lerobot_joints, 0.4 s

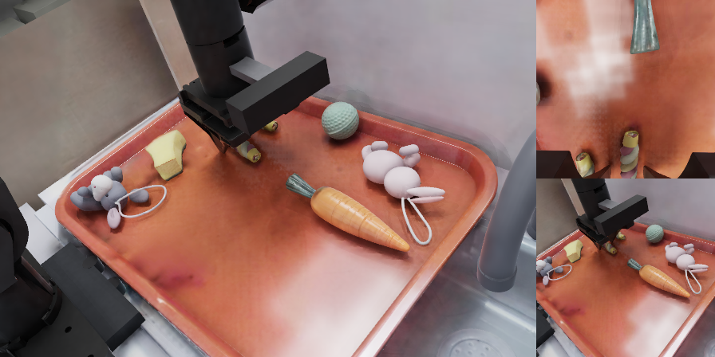R joints -2 99 53 -44 0 96, 279 35 19, -1 0 -100, -99 13 1, 35. Camera 45 -373 347, 41 63 -66, 69 -69 -24
{"j1.pos": -1.9, "j2.pos": 99.4, "j3.pos": 53.2, "j4.pos": -44.1, "j5.pos": -0.1, "j6.pos": 95.5, "grip.pos": 47}

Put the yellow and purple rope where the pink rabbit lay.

{"j1.pos": -1.9, "j2.pos": 98.9, "j3.pos": 53.5, "j4.pos": -45.0, "j5.pos": -0.1, "j6.pos": 95.5, "grip.pos": 1}
